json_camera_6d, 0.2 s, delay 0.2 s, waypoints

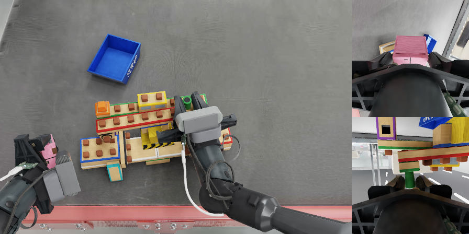R 24 -34 708, -26 -79 55, -97 22 -14, 18. L -264 85 694, 3 -36 93, -15 -92 -35, 63. Camera 840, 3 -46 -88
{"right": {"position": [0.024, -0.034, 0.708], "rotation": [0.011, 0.567, 0.824, -0.966, 0.219, -0.138], "gripper": 0.018}, "left": {"position": [-0.264, 0.085, 0.694], "rotation": [-0.988, 0.129, 0.086, -0.152, -0.923, -0.353], "gripper": 0.063}}

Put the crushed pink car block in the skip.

{"right": {"position": [0.040, -0.024, 0.735], "rotation": [-0.163, 0.567, 0.807, -0.953, 0.120, -0.277], "gripper": 0.015}, "left": {"position": [-0.270, 0.028, 0.701], "rotation": [-0.833, 0.503, 0.231, -0.553, -0.777, -0.300], "gripper": 0.060}}
